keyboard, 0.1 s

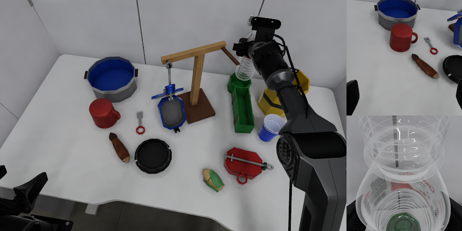R 268 500 582, 19 55 81, 97 -1 -23, 64. L -321 459 140, 23 54 81, 97 -14 -18, 100. Camera 716, 0 85 53, 100 0 0

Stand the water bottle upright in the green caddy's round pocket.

R> f5 x40
